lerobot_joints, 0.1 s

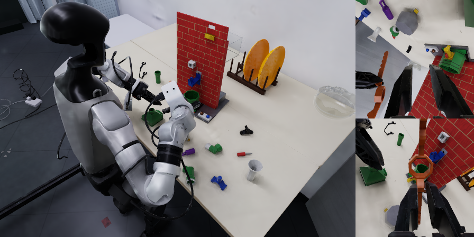R joints 0 -66 -19 -48 41 34 35, 250 -101 180, 58 71 -40, 81 -42 41, 10. L joints -43 56 -43 -49 63 -21 -52, 222 -4 119, 51 -64 -57, 45 76 -46, 22. Camera -118 -534 683, 44 54 -72, 77 -64 0
{"right_j1.pos": 0.4, "right_j2.pos": -65.7, "right_j3.pos": -18.6, "right_j4.pos": -48.0, "right_j5.pos": 41.0, "right_j6.pos": 34.1, "right_j7.pos": 34.6, "right_grip.pos": 11, "left_j1.pos": -43.3, "left_j2.pos": 56.2, "left_j3.pos": -43.1, "left_j4.pos": -48.6, "left_j5.pos": 62.6, "left_j6.pos": -21.2, "left_j7.pos": -51.6, "left_grip.pos": 26}

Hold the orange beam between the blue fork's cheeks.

{"right_j1.pos": -9.4, "right_j2.pos": -59.9, "right_j3.pos": -18.2, "right_j4.pos": -46.7, "right_j5.pos": 65.3, "right_j6.pos": 50.2, "right_j7.pos": 19.5, "right_grip.pos": 0, "left_j1.pos": -43.3, "left_j2.pos": 56.1, "left_j3.pos": -43.0, "left_j4.pos": -48.6, "left_j5.pos": 62.6, "left_j6.pos": -21.3, "left_j7.pos": -51.7, "left_grip.pos": 26}
